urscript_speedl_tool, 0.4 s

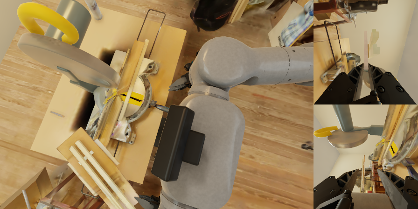R 62 637 179, -92 -1 -39, -1 100 -1, 45. L -67 594 -230, -92 2 40, -2 -100 1, 9. Camera 848, 0 99 17, 100 0 0

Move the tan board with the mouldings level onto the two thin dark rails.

speedl(in_tool([-0.001, 0.000, 0.001, 0.00, 0.00, 0.00]), a=5) # right
rq_move(109) # right
speedl(in_tool([-0.001, -0.024, 0.006, 0.00, 0.74, -0.02]), a=5) # left
rq_move(255) # left
